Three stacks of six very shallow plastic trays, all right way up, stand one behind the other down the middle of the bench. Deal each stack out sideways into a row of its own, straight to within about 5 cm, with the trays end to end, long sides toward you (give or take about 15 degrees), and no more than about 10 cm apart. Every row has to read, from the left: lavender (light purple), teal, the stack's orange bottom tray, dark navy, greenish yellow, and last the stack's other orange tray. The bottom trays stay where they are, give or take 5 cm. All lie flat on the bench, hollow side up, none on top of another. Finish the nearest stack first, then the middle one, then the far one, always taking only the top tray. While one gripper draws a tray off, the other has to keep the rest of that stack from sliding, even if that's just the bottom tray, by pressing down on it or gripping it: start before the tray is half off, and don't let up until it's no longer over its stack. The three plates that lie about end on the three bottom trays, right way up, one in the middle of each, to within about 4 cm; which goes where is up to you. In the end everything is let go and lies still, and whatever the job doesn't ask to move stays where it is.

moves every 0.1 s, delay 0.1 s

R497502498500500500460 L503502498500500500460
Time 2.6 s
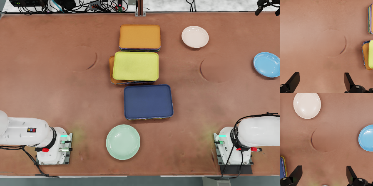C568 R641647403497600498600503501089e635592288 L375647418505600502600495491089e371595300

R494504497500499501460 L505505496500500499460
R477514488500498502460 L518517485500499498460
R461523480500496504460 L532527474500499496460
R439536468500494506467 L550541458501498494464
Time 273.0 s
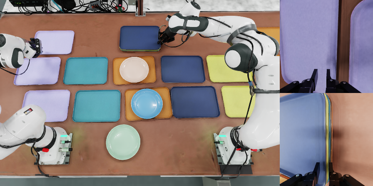C568 R534752446455589500589545499022e610640349 L323750433501589546503546411021e334617323

R505496496 L573482493487481492500
R505498498 L590482498485476490500
R504499499 L597481500484473489500
R502501500 L594479503484471489500
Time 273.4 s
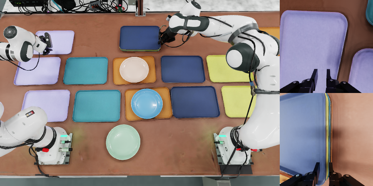C568 R535750445456590500590544500022e610639349 L348748435504593536525534409021e345613326

L589479505484470489500
R499502501 L585481507484470489500
R499501501 L584483508484470489500
R499501502 L586485510485471488500
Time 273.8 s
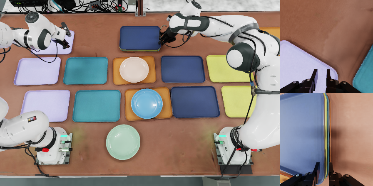C568 R535751445456590500590544500022e610638348 L378744439508597523553516417021e358612330

R499501502 L590489512485471488500
R499501502 L592493514484471487500
R499501502 L594495516484471486500
R499501502 L595494517484471486500
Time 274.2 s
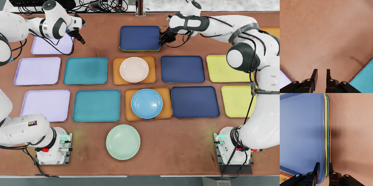C568 R535751445456590500590544499022e610638348 L402740442514598515573500431021e366615334

R499501502 L596493518484471486500
R499501502 L596492518484471486500
R499501502 L597491519483471486500
R499501502 L597490519483471486500
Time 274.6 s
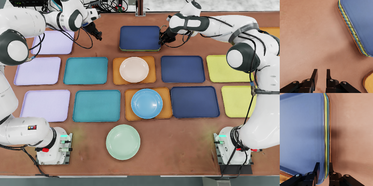C568 R535751445456590500590544499022e610638348 L435739448526596507589479459021e376626343

R499501502 L596489519484472486500
R499501502 L596489519484472486500
R499501502 L582489516486476488500
R499501502 L568489514488480490500
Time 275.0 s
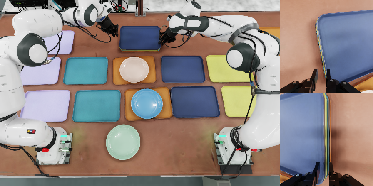C568 R535751445456590500590544499022e610638348 L460737453537593504592464484021e385636349

R499501502 L544490510491487493500
R499501502 L525490505493492495500
L512489501494495497500
L505488498495497498500
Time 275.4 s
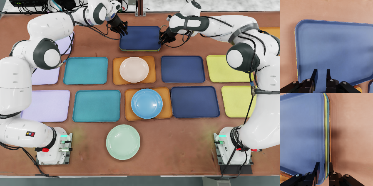C568 R535751445456590500590544499022e610638348 L474738457542591503591458498021e392646352

L504487496496498499500
L505488494496499499500
L505489493496499499500
L505490494497499499500
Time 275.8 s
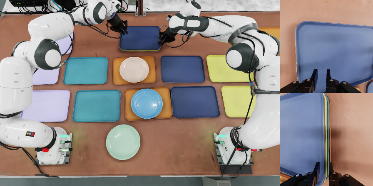C568 R535751445456590500590544499022e610639349 L474737457543590502590457500021e392647352

L503493496
L501496496
L500498497
L498498498
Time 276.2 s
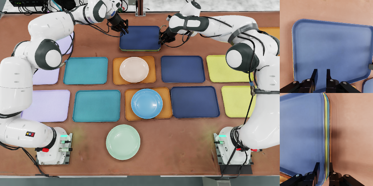C568 R535751446456590500590544499022e610639349 L475735456544590501590456502021e393647352

L498498498
L498498498
L498498498
L498499498
L498500498
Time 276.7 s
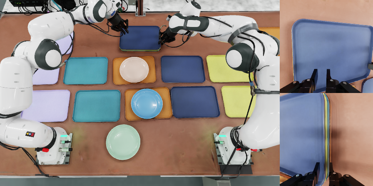C568 R535751446456590500590544499022e610639349 L475735456544590501590456502021e393647352

L498501498
L498502498
L499501498
hold
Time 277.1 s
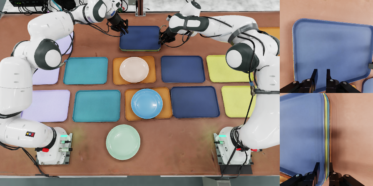C568 R535751446456590500590544499022e610639349 L475735456544590501590456502021e392647352

hold
hold
hold
hold
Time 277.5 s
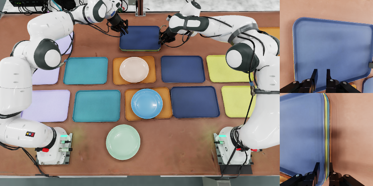C568 R535751446456590500590544499022e610639349 L475735456543590501590457502021e392646352

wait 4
R500499499500500500478
R500499499500500500478
R500499499500500500479
R500499499500500500495
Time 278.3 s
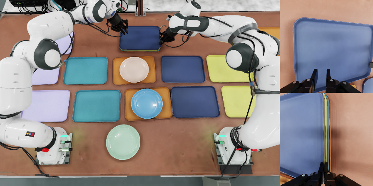C568 R535751445456590500590544499004e610639349 L475735456543590501590457502021e392646352

R500499499500500500495
R500499499500500500495
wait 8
R500496499
R500493499
R500484499
R501476499
R502475499
R503479499
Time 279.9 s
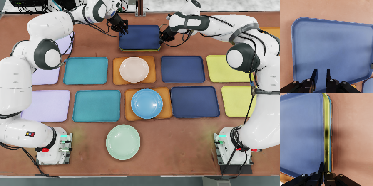C568 R534747446456590500590544499004e610637348 L475735456544590501590456502021e392646352

R513487499
R522495499
R541499500
R555499501499499500495
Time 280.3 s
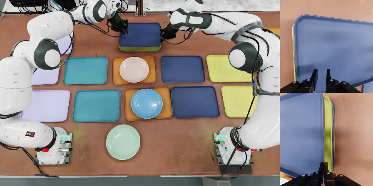C568 R538744446457590500590543499004e612634347 L475735456544590501590456502021e392646352

R562498501 L500504501
R561496500500497501495 L500508501
R544494498500497502495 L500519501
R526494496500497502495 L500529501
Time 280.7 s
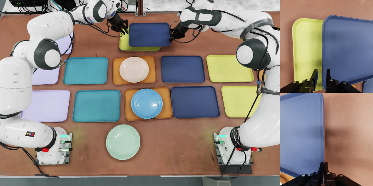C568 R556745448458591500591542499004e618632347 L475736455544590501590456502021e392647352

R509494495501498503495 L500538502
R499495495501498503495 L500543503
R496496496501498503495 L500538503
R497496498501499503495 L500531504
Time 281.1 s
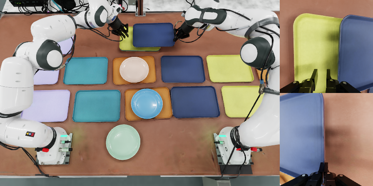C568 R559744447459591499591541500004e620630346 L475746455544590500590456504021e393650353

R498496499501499503495 L501519505
R499496499501499503495 L501510506
R498496499501499503495 L501505506
R499496500 L501503507
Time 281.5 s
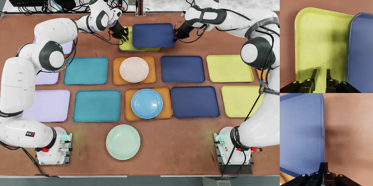C568 R559744446458591499591542501004e620630346 L475751454544590500590456504021e393653354

R500497501 L501504507
L501505506
L501506506
L501506506
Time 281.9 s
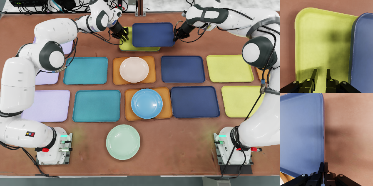C568 R559743446456590499590544501004e621629346 L475751454544590500590456504021e393653354

R499502501 L501507506
L501507507
L501507507
L501507507
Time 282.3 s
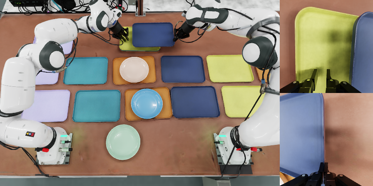C568 R559743446456590499590544501004e621629346 L474752454544590500590456504021e393653354

L501507507
L501506507
L501505507
L501505507
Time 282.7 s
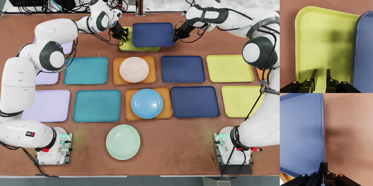C568 R559743446456590499590544501004e621629346 L474752454544590500590456504021e393654354

L501505507
L501505507
L501505506
L501505505
L501505502
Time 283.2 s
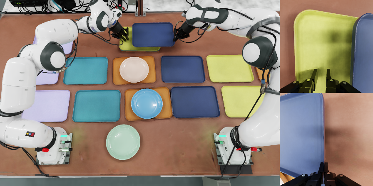C568 R559743446456590499590544501004e621629346 L475752456544590501590455502021e393655354

L500505500
L499505498
L498505497
L498505497
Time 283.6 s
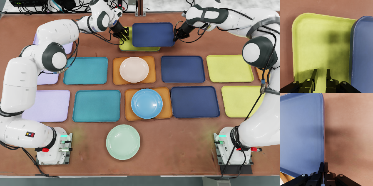C568 R559743446456590499590544501004e621629346 L475752457544590502590456501021e394656354

L498505497
R503501501 L498505497
R507501501 L498505497
R526500501 L498505497
R544500501 L498505497
R570500499 L498505497
R588498497 L498505497
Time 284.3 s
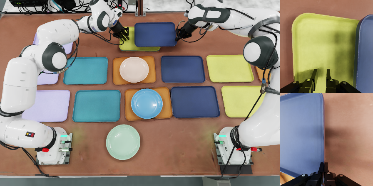C568 R568745448456590500590544502004e625629346 L475752457544590502590456501021e394656354

R599495493 L498505497
R601491488 L498505497
R594490486 L498505497
R585492485 L498505497
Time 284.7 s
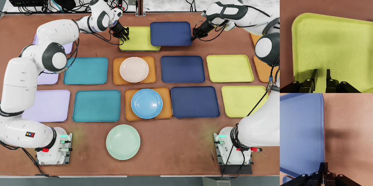C568 R599746450457590502590543501004e636627346 L475752457544590502590456501021e394656354

R562502485 L498505497
R543512486 L498505497
R520518487497499501495 L498505497
R505522489497499501495 L498505497
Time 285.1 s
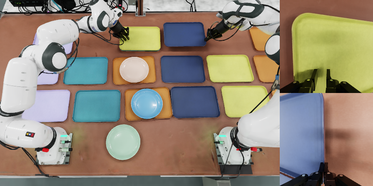C568 R617748449457590502590543501004e643627345 L475752457544590502590456501021e394656354

R498519493 L498503497
R497515496 L498501497
R498512499 L498486497
R498510500 L498472497
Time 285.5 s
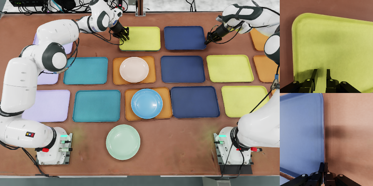C568 R618753446456590499590544500004e644629346 L475752457544590502590456501021e394655354

R498508501 L498457497
R498508501 L497445496
R498506502 L496450493
R497504502 L496460490497499501500
